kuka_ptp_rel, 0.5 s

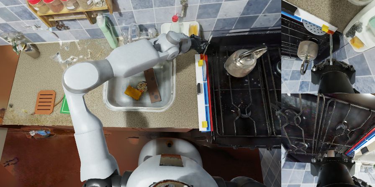R joints -158 40 114 128 -110 36 23, 325 -459 533, 68 17 -71, -25 97 0, 23. L joints 139 75 -87 -80 67 -16 -2, 625 -189 572, 39 -68 -62, 87 50 0, 10. Camera 148 7 1363, 26 16 -95, 3 -99 -16

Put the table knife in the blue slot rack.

R: GRIP(23.9)
L: PTP_REL {A1 1.86, A2 -0.22, A3 -0.95, A4 -0.10, A5 1.55, A6 0.15, A7 0.92}
L: GRIP(0.0)
